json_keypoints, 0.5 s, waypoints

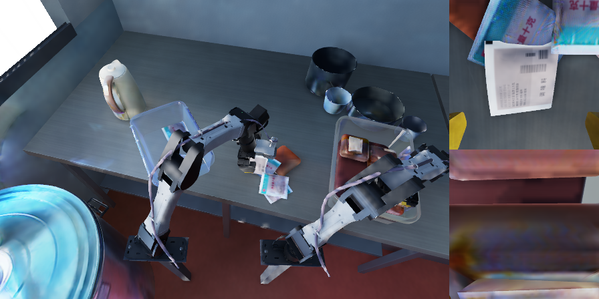R 168 -550 90, -2 -1 -100, -30 -95 1, 71. L 330 -102 79, 3 -25 -97, -98 17 -8, 93. Camera -179 -20 890, 56 3 -83, 3 -100 -1
{"right": {"points": [169.6, -549.5, 210.3, 181.5, -507.0, 89.7, 154.1, -593.8, 90.8]}, "left": {"points": [326.3, -71.6, 195.5, 275.0, -92.2, 75.0, 385.6, -111.5, 83.9]}}

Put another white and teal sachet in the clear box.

{"right": {"points": [168.0, -553.0, 213.0, 181.8, -502.1, 93.6, 151.8, -600.4, 92.4]}, "left": {"points": [326.3, -71.6, 195.5, 274.4, -92.1, 75.0, 386.3, -111.7, 84.0]}}
